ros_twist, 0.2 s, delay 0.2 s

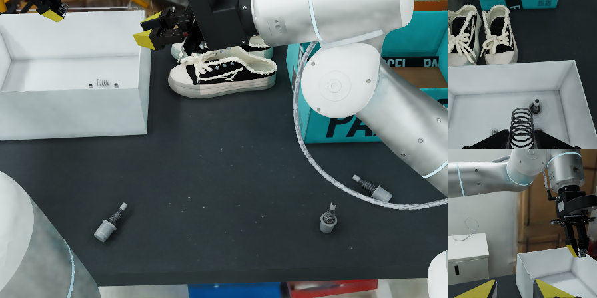R 678 158 369, 22 92 -34, 97 -23 0, 25. L 909 373 253, 1 -50 -86, -100 0 -1, 18. Camera 57 43 813, 66 -1 -75, -1 -100 1

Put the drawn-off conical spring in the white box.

right_twist: {linear: {x: 0.000, y: 0.000, z: 0.000}, angular: {x: 0.00, y: 0.00, z: 0.00}}
right_gripper: {position: 0.024}
left_twist: {linear: {x: 0.075, y: 0.060, z: -0.239}, angular: {x: 1.01, y: 0.06, z: 0.09}}
left_gripper: {position: 0.000}
